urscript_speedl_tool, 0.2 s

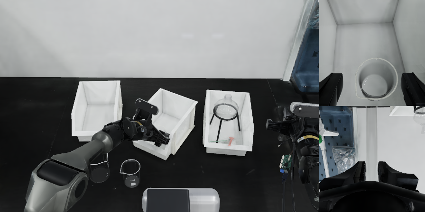R 356 591 643, 12 14 98, -99 1 12, 17. L -13 775 755, 46 63 62, 81 -1 -59, 59. Camera 843, 0 66 75, 100 0 0

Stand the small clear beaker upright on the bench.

speedl(in_tool([0.000, 0.000, 0.000, 0.00, 0.00, 0.00]), a=5) # right
rq_move(255) # right
speedl(in_tool([-0.014, 0.001, 0.024, 0.00, 0.00, 0.00]), a=5) # left
rq_move(101) # left
